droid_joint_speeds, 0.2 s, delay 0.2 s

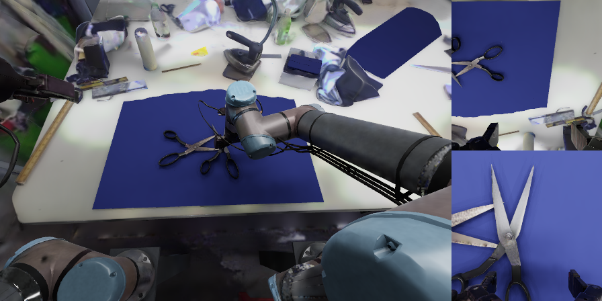R joints 107 -79 121 -133 -90 -173, 417 -41 60, 1 1 -100, 17 -99 -1, 88. L joints 72 -127 113 -103 -82 -15, 369 364 413, 47 0 -88, 1 100 0, 87. Camera 65 12 747, 45 -3 -89, -3 -100 1

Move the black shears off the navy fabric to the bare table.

[0.01, -0.01, 0.01, -0.02, -0.02, 0.02, 0.00, 0.00, 0.00, 0.00, 0.00, 0.00, 0.00, 0.00]
